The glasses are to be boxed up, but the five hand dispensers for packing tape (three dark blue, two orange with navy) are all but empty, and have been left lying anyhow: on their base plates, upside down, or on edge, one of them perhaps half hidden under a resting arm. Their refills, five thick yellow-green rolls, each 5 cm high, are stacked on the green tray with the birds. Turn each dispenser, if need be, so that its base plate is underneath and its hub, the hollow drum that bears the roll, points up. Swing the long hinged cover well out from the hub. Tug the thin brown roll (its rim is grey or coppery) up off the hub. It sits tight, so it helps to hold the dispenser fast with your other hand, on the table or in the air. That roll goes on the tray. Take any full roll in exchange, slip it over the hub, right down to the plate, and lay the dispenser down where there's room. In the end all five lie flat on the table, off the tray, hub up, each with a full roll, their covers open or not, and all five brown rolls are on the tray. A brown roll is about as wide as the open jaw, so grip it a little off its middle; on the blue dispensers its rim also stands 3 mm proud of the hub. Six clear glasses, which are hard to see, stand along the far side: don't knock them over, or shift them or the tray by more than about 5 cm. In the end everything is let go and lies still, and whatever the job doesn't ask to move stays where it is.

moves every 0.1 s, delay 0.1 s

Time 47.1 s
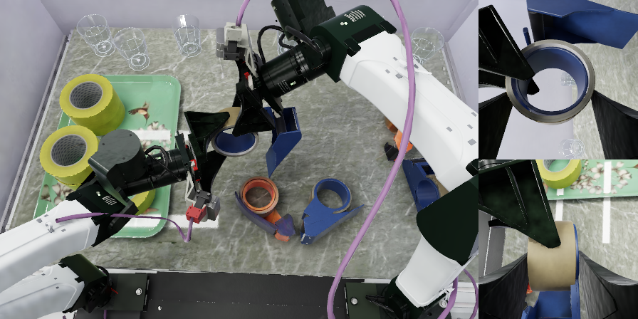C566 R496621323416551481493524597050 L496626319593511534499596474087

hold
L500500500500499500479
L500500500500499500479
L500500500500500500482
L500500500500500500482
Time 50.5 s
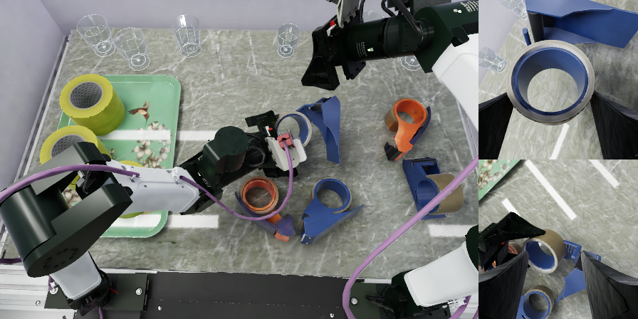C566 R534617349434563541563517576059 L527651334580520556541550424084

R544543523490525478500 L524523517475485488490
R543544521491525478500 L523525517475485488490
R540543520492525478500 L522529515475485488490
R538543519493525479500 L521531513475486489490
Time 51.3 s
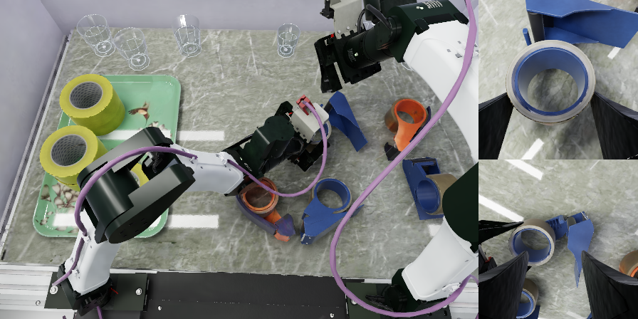C566 R550639358471585544588505548059 L542667342571532563565506424084

R521530513501505496500 L500510501495495497490
R519529511501503496500 L499508502497497498490
R517528510501503496500 L499510501498497499490
R515523508501502496500 L498510501
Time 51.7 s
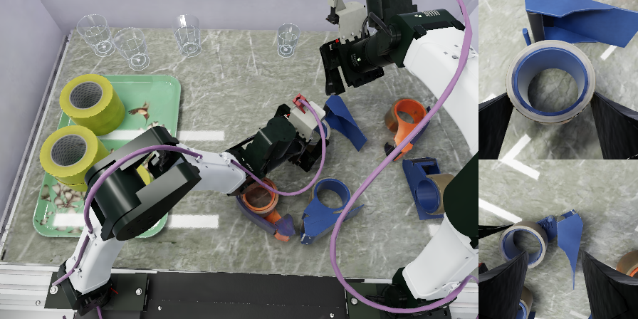C566 R554645360473585545589504545059 L542670343570533563568498426084

R513520507502501496500 L498509500
R512520506502501496500 L497509500
R512521505501501497500 L497509499499498502490
R512522505501502497500 L496509499499498502490
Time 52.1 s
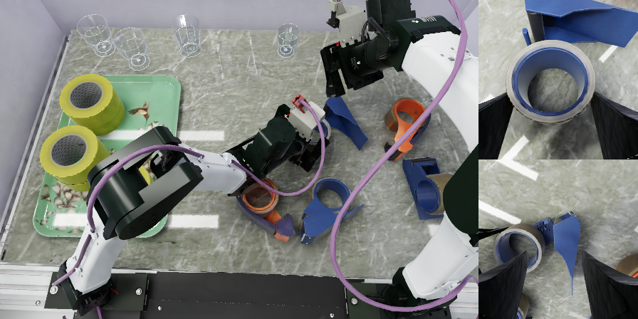C566 R555648361474585545589504545059 L543670343570532564568497427084

R512521505501502497500 L496509499499498502490
R511519504500501497500 L496509499499499502490
R510517503500501497500 L496508499498499503490
R510514503500501497500 L496508499498499503490
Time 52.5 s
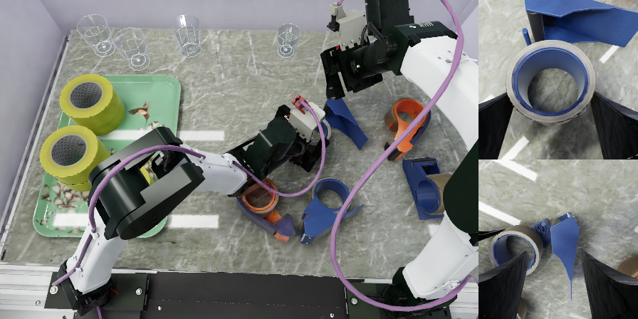C566 R556650361474585546589503544059 L543670343570532564568498427084

R510512503500501497500 L496507499498499503490
R510512502500501497500 L496507499498499502490
R510512502500501497500 L496507499498499502490
R509512501500501497500 L497507499
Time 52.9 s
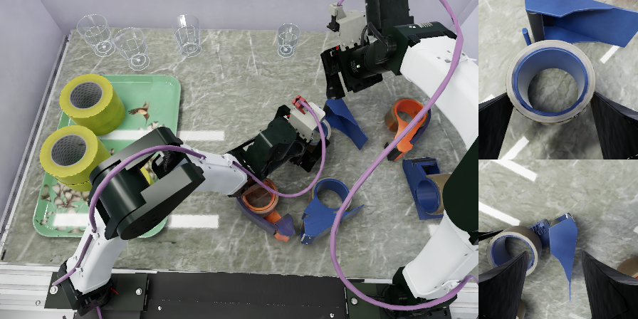C566 R556651362474585546589503545059 L543670343569532565569498427084

R506509501 L497507498
R503504502 L497507498
R501500502 L497507498
R500498501 L498507498
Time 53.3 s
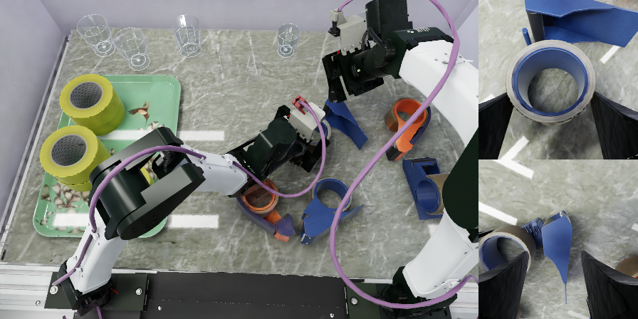C566 R558654362476586546590501544059 L543670343569532565569498428084

L498506498
L498506498
L498506498
L498506498
L498506498
R499499499 L498506498
L498505498
L498505498
L498505498
L498505498
L498505498
L498505498
L498505499
L498505498
R497508504502500501500 L498504499
R494517509504499501500 L499504498
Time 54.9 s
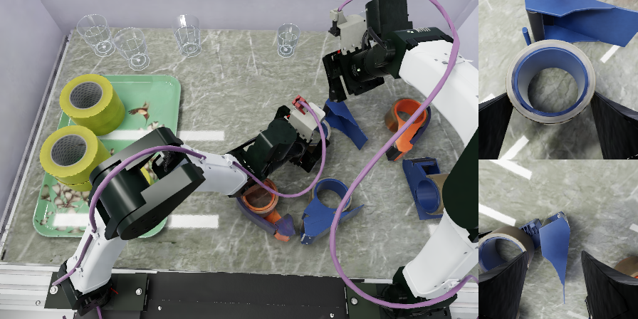C566 R558654362477586546590501544059 L543670343569532565569498428084

R494527508504499501500 L499503499
R495532508503499501500 L499503499
R498534504501500500500 L499503499
R498534500498500500500 L499503499
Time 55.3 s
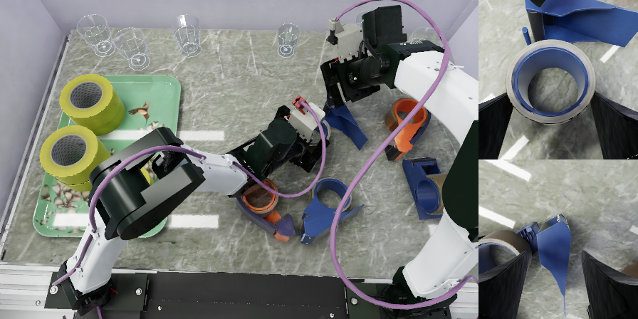C566 R559660362477585547590500544059 L543670343569532565569498428084

R498524500 L499503498
R498513502 L499503499
R498506504 L499503499
R498505504 L499503499
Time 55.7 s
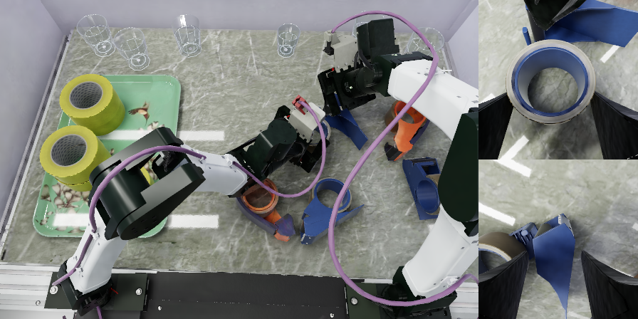C566 R559666361477586546590501544059 L543670343569532565569498428084

R498505503 L499503499
R498505502 L499503498
R498505501500500500463 L499503499
R498505500500500500463 L499503499
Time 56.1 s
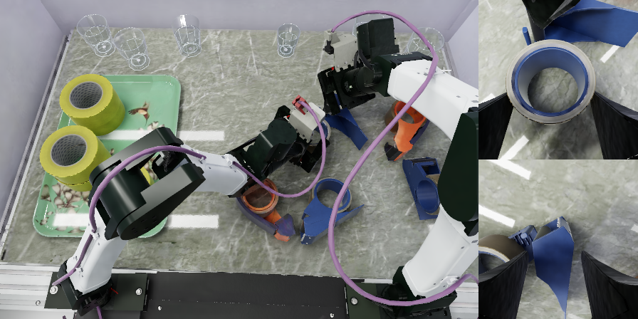C566 R559666362477585546590501544054 L543670343569532565569498428084

R498503500500500500473 L499503499
R499503500500500500481 L499503498
R499503500500500500481 L499503498
R499503500500500500481 L499503499
R500503501500493500490 L499503499
R502503502500486500490 L499503499
R501503502500486500490 L499503498
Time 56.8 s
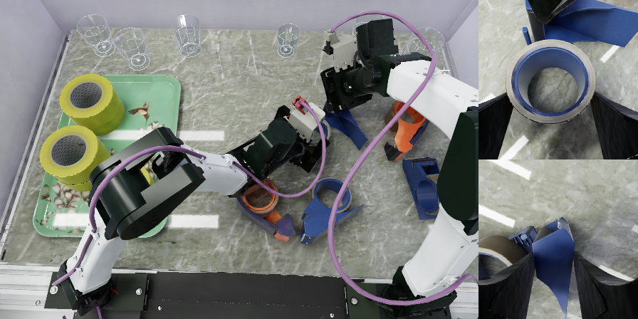C566 R558667362476585546589501545042 L543670343569532565569498428084

R500503501499488500490 L499503498
R504510497497492496490 L500503498
R510517493494495493490 L500503498
R510517493494496493490 L503489502503501497490
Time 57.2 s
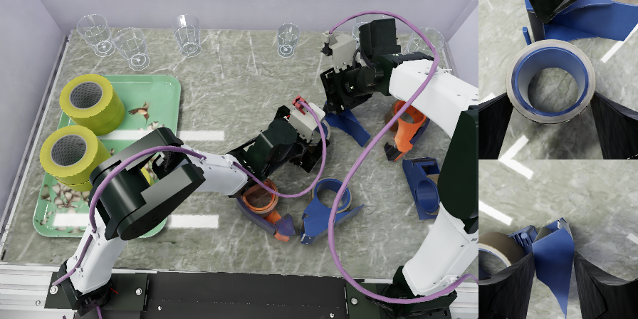C566 R558667363472585545586500552042 L543670343569532565569498428084

R511517493494497493490 L507475505506501493490
R510517493494497494490 L511461508509501489490
R510517493494497494490 L514448511512501486490
R510517493494497494490 L517434513515501482490
R510517492494497494490 L519419515518500478490
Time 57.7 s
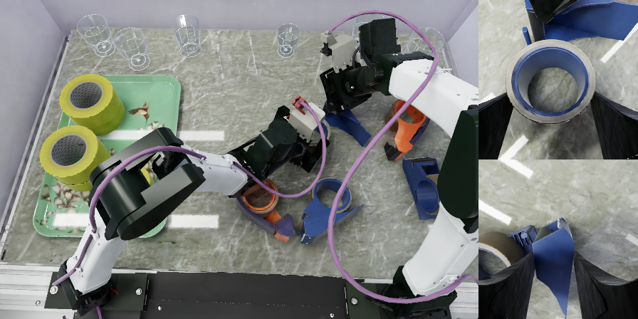C566 R558667363472585545585500553042 L543670343569532565570497428084

R509517492494497494490 L519420515518500479490
R509517492494498494490 L519420515518500479490
R509517492494498494490 L519420514518501479490
R510517492494498494490 L519420514518501479490
R510517492494498494490 L519420514518501479490
R510517492494498494490 L519421514518501479490
R510517492494498494490 L519422514518501479490
R510517492494498494490 L518422514518501479490
R510517492494498494490 L518423514517501479490
R510517492494498494490 L518424513517501479490
R510517491493498494490 L517426513517501479490
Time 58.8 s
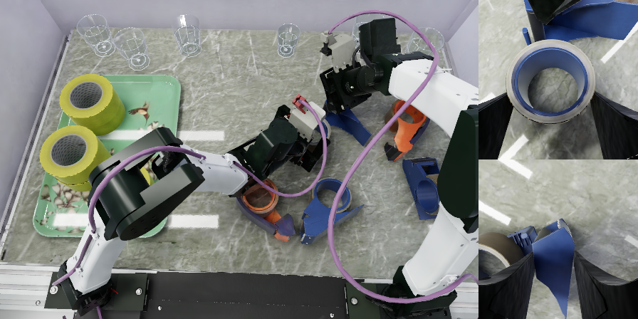C566 R558667363472584546585500553042 L543670343568533565570497428084

R510517490493498494490 L517429512517501479490
R508517485491498495490 L510449509514500484490
R503518480489498496490 L509463507511500486490
R500518479489497497490 L507466505510500488490
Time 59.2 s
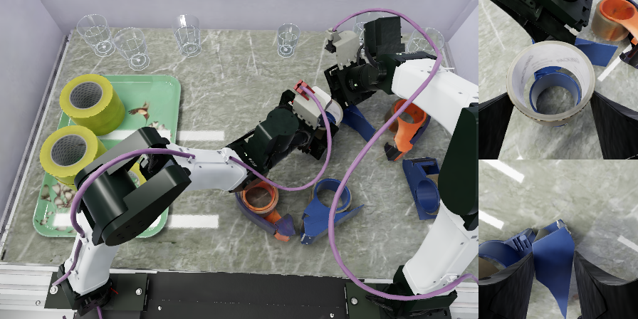C566 R562667367475583549586495552042 L546655345571520567569496428084

R500518478489497497490 L505475503506501492490
R499518478489497497490 L502482500503501496490
R499518478488497497490 L498491496498501501490
R499518478488497497490 L494505493494501506490
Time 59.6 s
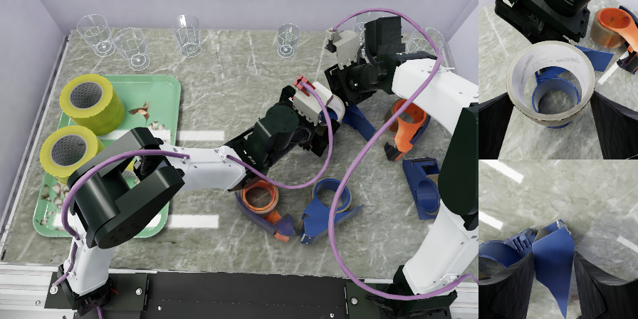C566 R562667367475583550585495552042 L546650345571518568569496428084

R499518477488497497490 L487519488491501510490
R499518477488497497490 L482537484488501514490
R499518477488497497490 L479557482486501517490
R499518478488497497490 L482573484485501518490
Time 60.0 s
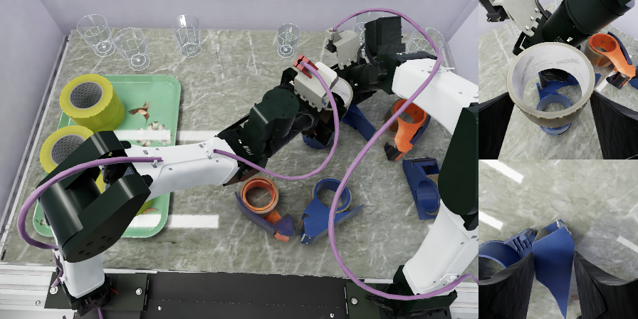C566 R562667367475583550585495552042 L545634345572513568569496428084

R499518477488497497490 L485581486485501517490
R499518477488497497490 L487582488486501516490
R499518477488497497490 L488579489487501515490
R499518477488497497490 L488576489488501514490
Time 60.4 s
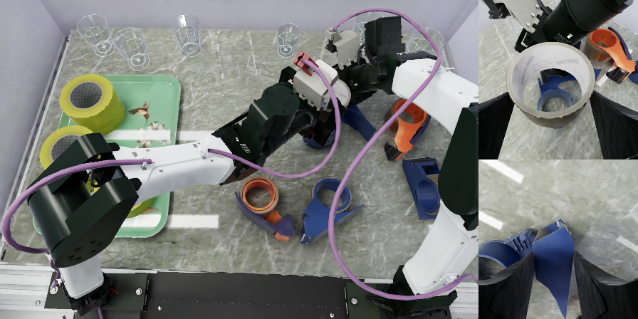C566 R562667367475583550585495552042 L544634344571517568569496428084

R499518477488497497490 L488576489488501514490
R499518477488497497490 L488573490489501513490
R499518477488497497490 L487562490489501513490
R499518477488497497490 L488545491491500510490
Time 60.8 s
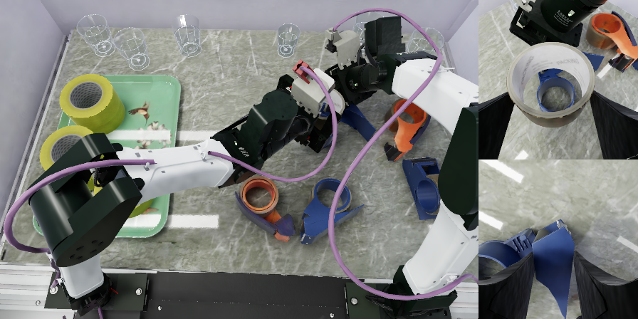C566 R562667367475583550585495552042 L542643342571525566569497427084

R499518477488497497490 L489523493494500507490
R499518478488497497490 L493506497498499503490
R497516479489497498490 L495500499
R495513480490497499490 L496498500
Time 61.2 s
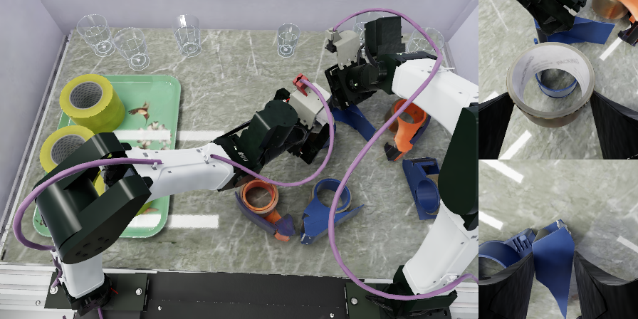C566 R562667367475583550585495552042 L539652340569535564568498427084

R494511481490497500490 L496496500
R492509482491497501490 L497496500
R493508483491497501490 L497495500
R494508483491497501490 L497494501
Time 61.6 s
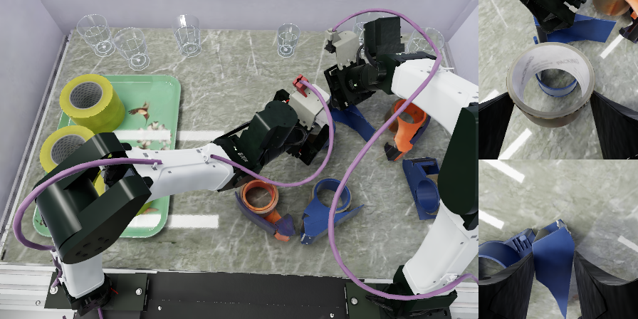C566 R561667367475583549585495552042 L539653339568536564568499427084

R494508483491497501490 L498493501
R494508484491497501490 L499492502
R494508483491497501490 L499495502
R494508484492497501490 L500498502
